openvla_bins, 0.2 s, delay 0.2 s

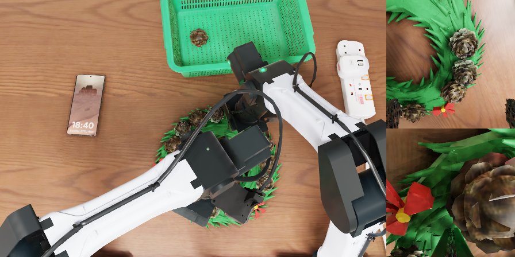R 92 -3 905, -22 33 92, 33 91 -25, 0. L 20 118 745, 0 30 95, -46 85 -26, 83. Camera 899, 1 -32 -95

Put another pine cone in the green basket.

128 128 128 128 128 128 0 129 140 154 126 127 131 231
